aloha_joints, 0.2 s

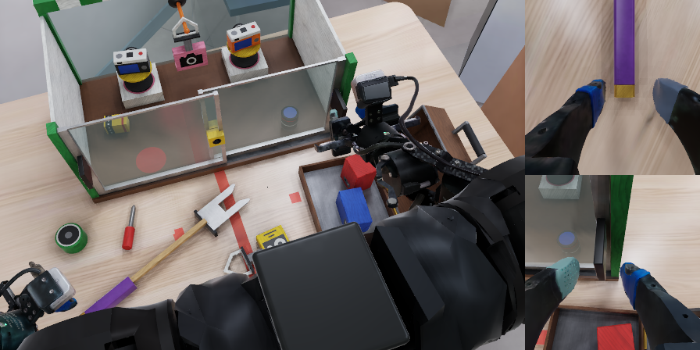R joints 0 48 -33 97 52 -31 -6, 342 -219 147, 86 -4 -51, -4 -100 1, 37. L joints -10 -66 55 65 -12 -39 -24, 195 271 49, 23 -54 -81, -92 -40 1, 37. Camera -51 66 787, 45 -16 -88, -34 -94 0
[-0.178, -1.160, 0.959, 1.126, -0.214, -0.676, -0.422, 0.40, -0.004, 0.844, -0.584, 1.698, 0.910, -0.543, -0.108, 0.40]

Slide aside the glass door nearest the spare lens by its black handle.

[-0.178, -1.160, 0.959, 1.126, -0.214, -0.676, -0.422, 0.42, 0.009, 0.795, -0.559, 1.645, 0.881, -0.510, -0.125, 0.39]
